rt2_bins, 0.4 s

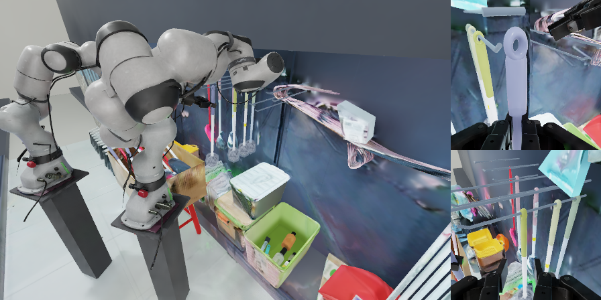R 460 -570 1166, 75 47 -47, 53 -85 1, 38. L 442 -413 1087, 50 -80 -32, -85 -52 -2, 12. Camera -527 -805 1408, 82 28 -50, 32 -95 0

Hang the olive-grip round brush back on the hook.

0 128 128 128 128 128 128 144 129 128 127 128 127 129 254
